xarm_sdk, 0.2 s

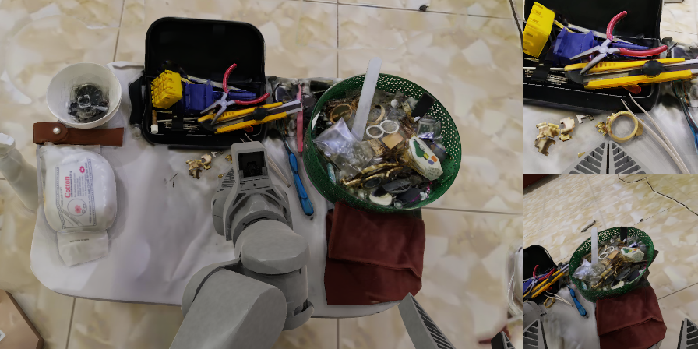R 349 -279 236, 78 -2 -63, -32 -87 -37, 119. L 617 -68 22, 63 5 -77, 8 -100 0, 0. Camera 299 -19 849, 35 -10 -93, -8 -99 7
right.set_servo_cartesian([349.0, -278.8, 236.3, -149.8, -43.1, -41.8])
right.set_gripper_position(843)
left.set_servo_cartesian([617.1, -68.4, 22.4, -180.0, -39.5, 4.7])
left.set_gripper_position(0)

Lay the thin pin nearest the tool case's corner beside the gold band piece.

left.set_servo_cartesian([620.0, -68.0, 21.5, -180.3, -39.9, 5.0])
